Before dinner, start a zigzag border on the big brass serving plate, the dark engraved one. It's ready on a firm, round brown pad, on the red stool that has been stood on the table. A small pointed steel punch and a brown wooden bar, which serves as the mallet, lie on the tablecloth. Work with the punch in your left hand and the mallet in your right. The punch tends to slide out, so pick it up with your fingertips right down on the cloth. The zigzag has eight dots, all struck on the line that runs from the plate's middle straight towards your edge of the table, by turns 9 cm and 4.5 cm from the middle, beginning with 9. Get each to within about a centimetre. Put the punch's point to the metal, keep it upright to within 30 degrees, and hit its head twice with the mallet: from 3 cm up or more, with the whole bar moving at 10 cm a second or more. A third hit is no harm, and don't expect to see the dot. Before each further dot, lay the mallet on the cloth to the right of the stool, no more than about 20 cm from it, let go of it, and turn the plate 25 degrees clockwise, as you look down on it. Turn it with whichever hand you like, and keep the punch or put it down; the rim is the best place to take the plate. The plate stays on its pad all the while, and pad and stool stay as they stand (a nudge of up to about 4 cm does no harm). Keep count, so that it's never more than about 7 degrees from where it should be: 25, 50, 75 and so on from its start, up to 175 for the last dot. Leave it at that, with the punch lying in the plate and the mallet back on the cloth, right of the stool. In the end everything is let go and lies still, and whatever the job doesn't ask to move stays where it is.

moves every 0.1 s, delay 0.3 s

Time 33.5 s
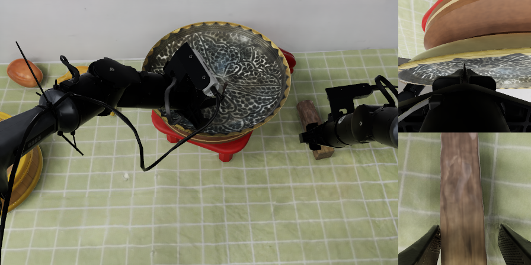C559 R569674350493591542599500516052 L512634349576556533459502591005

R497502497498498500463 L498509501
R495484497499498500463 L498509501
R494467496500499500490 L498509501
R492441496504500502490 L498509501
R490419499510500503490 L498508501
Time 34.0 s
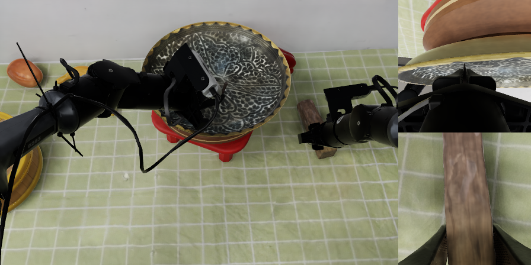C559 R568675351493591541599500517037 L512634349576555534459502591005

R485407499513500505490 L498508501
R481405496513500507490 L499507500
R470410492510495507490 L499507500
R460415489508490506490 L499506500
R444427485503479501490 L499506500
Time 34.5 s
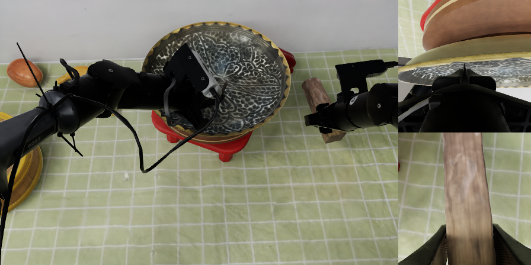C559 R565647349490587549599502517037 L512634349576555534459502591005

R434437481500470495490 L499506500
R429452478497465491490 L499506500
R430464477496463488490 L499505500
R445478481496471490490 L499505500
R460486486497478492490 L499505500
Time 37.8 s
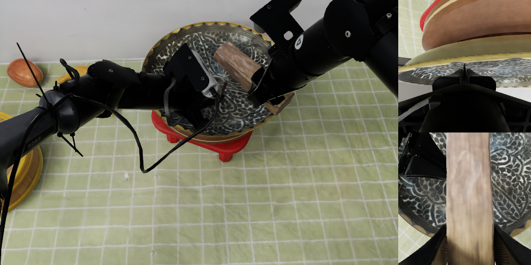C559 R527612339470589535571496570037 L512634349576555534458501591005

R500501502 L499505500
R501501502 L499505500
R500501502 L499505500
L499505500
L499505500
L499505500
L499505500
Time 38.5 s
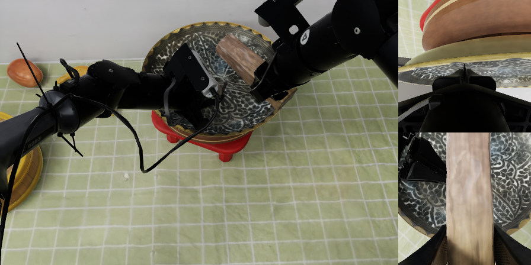C559 R528612339470589536572496569037 L512634349576555534458501591005

L499505500
L499505500
R515506505502508501490 L499505500
R530511508504516502490 L499505500
R552519512502527506490 L499494500
R567522514501534509490 L499482500
R572532514497534509490 L499481492
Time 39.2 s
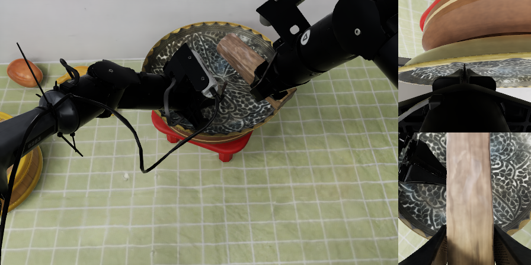C559 R530614341471588538577498564037 L512634349576555534458501591005

R569541512493532509490 L500481484
R555554508490522505490 L502481476
R545565506488514501490 L504481469502501498496
R532573503487506496490 L506481471502502497496
R525575501488501493490 L507482474502502497496
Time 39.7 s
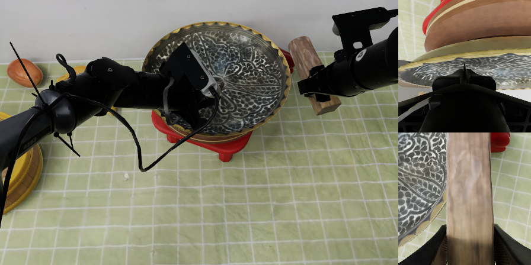C559 R557628347481588544597509523037 L509634347573559534456502590005

R518569501491498491490 L508482482502503496496
R516564500493497491490 L508482487502503496496
R513555500495497492490 L508483490502503496496
R510549499497497493490 L508483491501503496496
R508541498498498495490 L509483491501503497496
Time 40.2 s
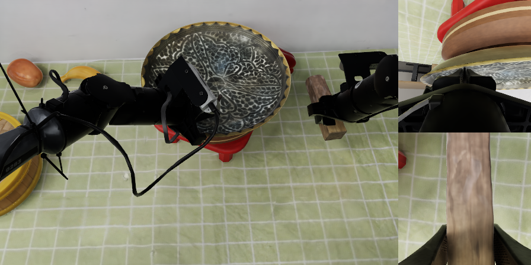C559 R566654349488594532599508515037 L509634341572559536455501589005

R506535498499498496490 L509483491501503497496
R503526497499499497490 L507484493501503497496
R502520496499499498490 L504486496502502497496
R502512495498498498518 L502489500
R501507495498498498518 L501492502
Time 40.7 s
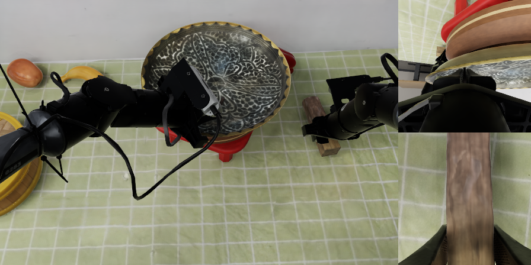C559 R570673350494595530599502516037 L510633339574558534457501590005

R498487491498501502516 L501495502
R495470487497505506500 L501496502
R485445483496514518500 L501497501
R475427482494521529500
R465419481492523538493
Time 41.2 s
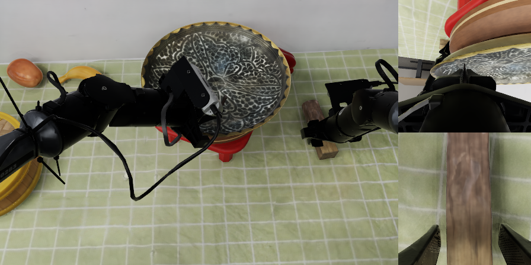C559 R570673350494595531599502514053 L511631339575557535457501590005

R459417480492521542493
R452425483491516542491
R447433486491512541494
R451452490491506533495
R459467493492503525500
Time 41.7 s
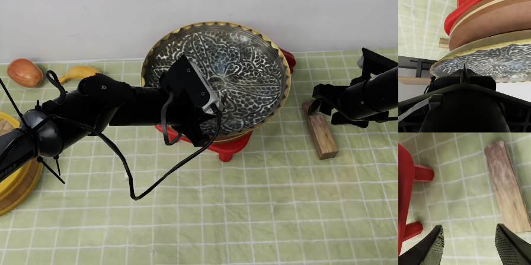C559 R560643346464588532589543484046 L511630339575556535457501590005

R474483493495500514500
R484493493496498506500
R490499492497496502500
R493500491497496501500
R494501491497496501500
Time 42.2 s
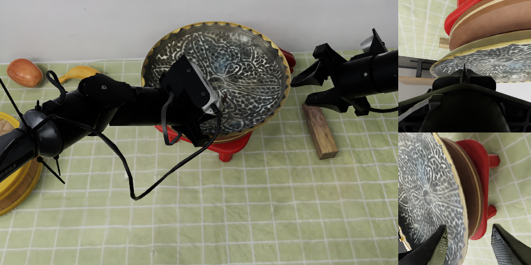C559 R546627346438571533564570469040 L511630339575556535457501590005

R494502491497496501500
R495501493498496501500
R496501496
R498501498
hold
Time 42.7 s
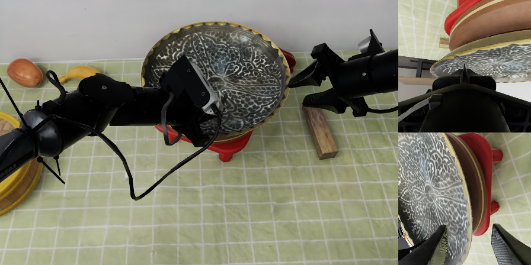C559 R545626345437572530564570469040 L511630339575556535457501590005

hold
hold
R490511505500500500495
R481522510500500500495
R479525511500501500495
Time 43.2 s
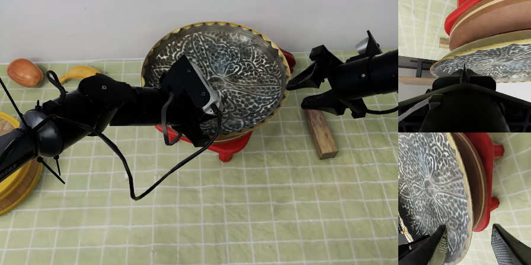C559 R544626344436571529565570470040 L511630339575556535457501590005

R484524512
R493516508500502499465
R498509504501502499466
R501506502500502499480
R501503501501501499494
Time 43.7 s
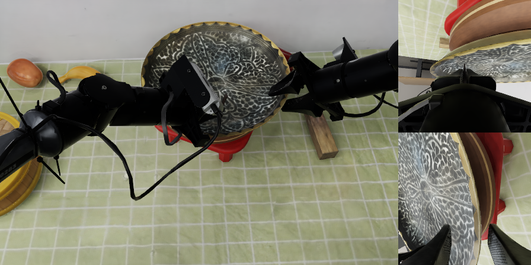C559 R536633347435571527565570471020 L511630339575556535457501590005

R499502495501508499494
R496502488501516499494
R492502482501522499494
R490502479500525499494
R490502480500526499494
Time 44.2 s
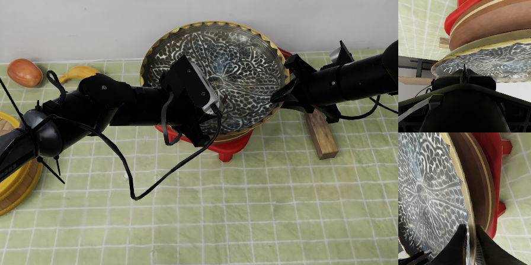C559 R536634346438571532563570466006 L511630339575556535457501590005

R490501481500526499494
R494501486500522499494
R497501490500519500494
R501501495500512500494
R504502499500508500494
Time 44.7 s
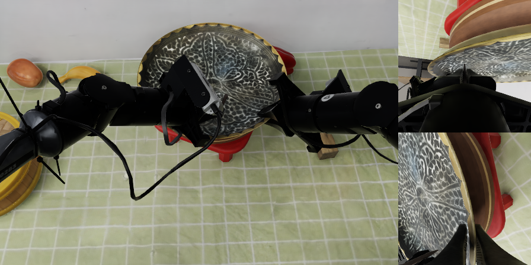C559 R530634338450572548552569450006 L511630339575556535457501590005

R506502500501505500534
R506502501501504500534
R512490492501503500526
R517477485502501499506
R534483483506493488500
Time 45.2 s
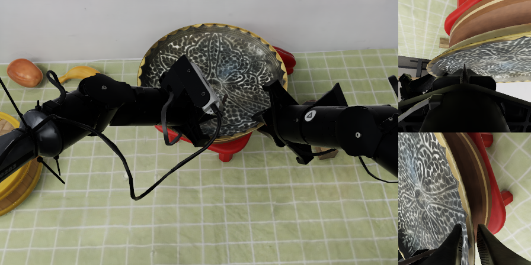C559 R528635336456573553545569443023 L511630339575556535457501590005

R549496484509486476500
R559522498510477464511
R561541509509472457511
R558556521506468455514
R555566530504466455508
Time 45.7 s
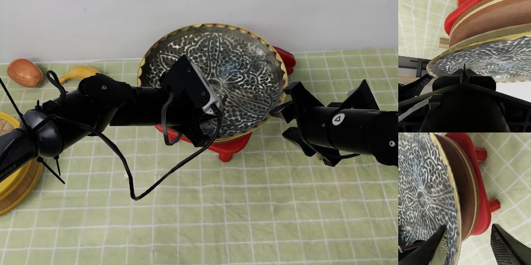C559 R539630332462574556558566452042 L511630339575556535457501590005

R551564532503466458506
R548559531503466460500
R538545524503472470500
R530534520502479478500
R518517513502488487500
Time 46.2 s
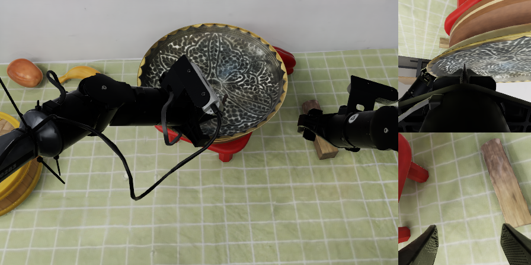C559 R562655342485586549598518498059 L511630339575556535457501590005

R510506508502495494500
R506499506502498497500
R505498506
R504498505
R504498505
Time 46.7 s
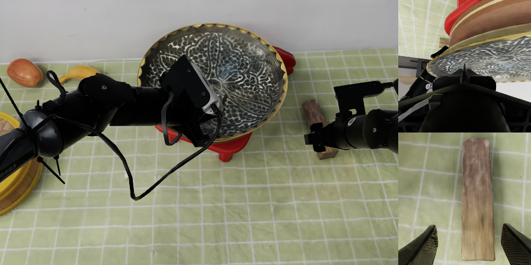C559 R568664346492588547599500517059 L511630339575556535457501590005

R503499504
R502499503
hold
hold
hold
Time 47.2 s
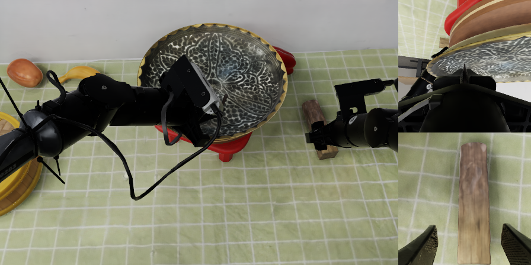C559 R569664347493587548598499517059 L511630339575556535457501590005

hold
R502514504497502500500 L497505498
R504528508493504501500 L495509496
R504531508492503501495 L494512495
R502527505493502500495 L494513495
R500517502495501500493 L495512497
R499511501497501500495 L496512499
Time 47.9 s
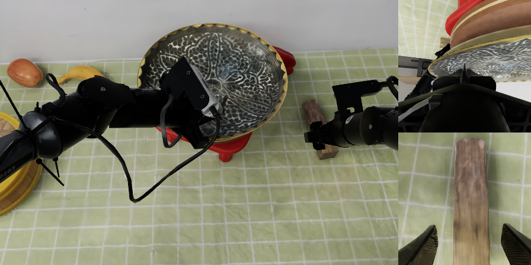C559 R570670349494590544599499515057 L511631337576556534459501591005

R499506500498500500460 L497510500
R498503499499500501460 L497510500
R498501499499500501463 L497510500
R498501499499500501464 L497509500
R497486497500500501464 L497509500
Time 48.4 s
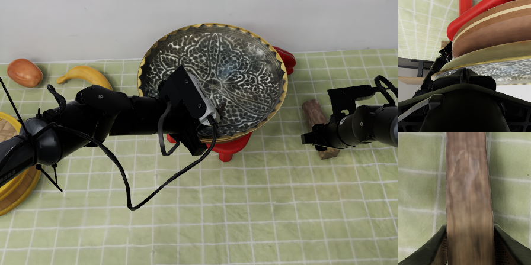C559 R570675350495591540599499514037 L510633337576555535458500591005

R495471496 L497509500
R490448492504500502490 L497509500
R485429491508501504490 L497508500
R480420488511501505490 L497507500
R476418485511500507490 L497507500
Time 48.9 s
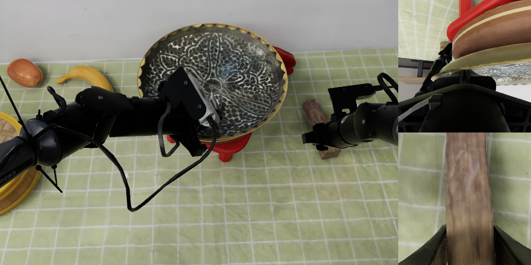C559 R570672349494592539599500514037 L510633337576555535458500591005

R470421482510497507490 L498506500
R466423480509495507490 L498506500
R455429477505488505490 L499506499
R448434474503482503490 L499505499
R440444470499474498490 L499505499
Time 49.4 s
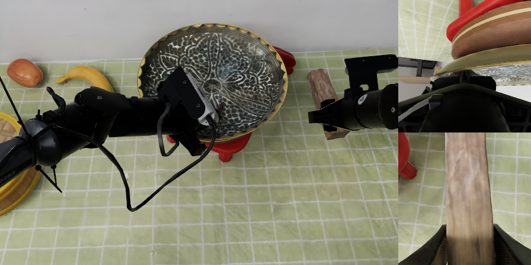C559 R563642345488585551599504516037 L510633337576555535457501591005

R435452467498468493490 L499505499
R436462467497467491490 L499504499
R441470468497468490490 L499504499
R455481476497475492490 L499504500
R467487481497482494490 L499504500
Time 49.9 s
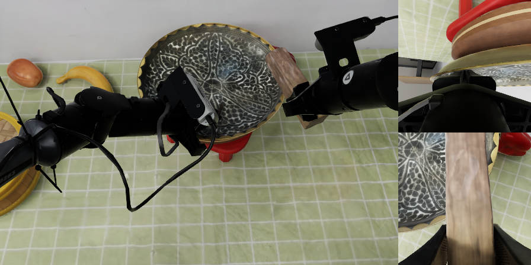C559 R538617334472585545587503548037 L510633337576555535457501590005

R482492488498490497490 L499504500
R492495493500495498490 L499504500
R497497496500497499490 L499504500
R498497497 L500504499
R498497497 L499504499
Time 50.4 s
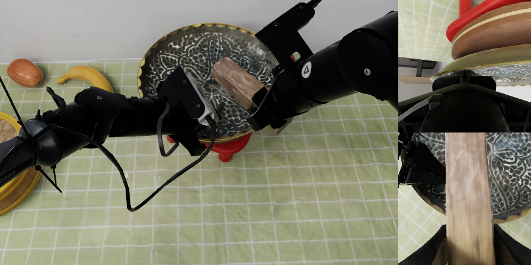C559 R525612327469588535574499567037 L510633337576555535457501590005

R499497497 L499504499
R499497498 L499504500
R499498498 L499504500
R499498499 L500503499
L499504499
